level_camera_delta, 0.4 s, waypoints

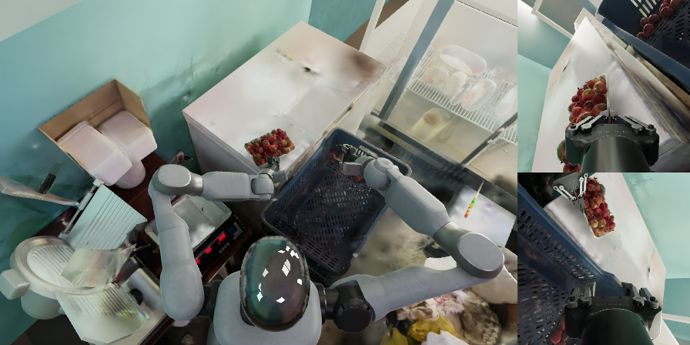R 343 1067 731, -24 63 74, 7 -75 66, 49. L 117 1201 789, 30 52 80, 31 74 -59, 4. Camera 1449, 2 86 51, 100 -2 0

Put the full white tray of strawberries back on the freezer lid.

R500500500500500500501 L526524533501499500496
